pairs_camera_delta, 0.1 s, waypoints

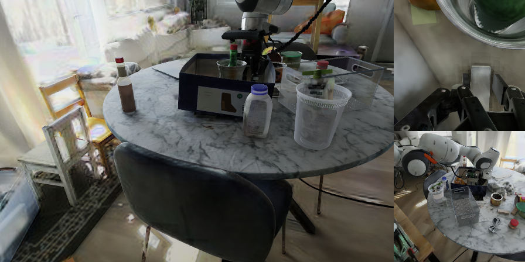R 188 -174 912, -5 96 27, -70 -23 68, 36. Camera 358, -3 -86 -51

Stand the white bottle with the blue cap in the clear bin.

position x=-10 y=+1 z=+1 rotation rx=+0.9 ry=-1.2 rz=-0.3
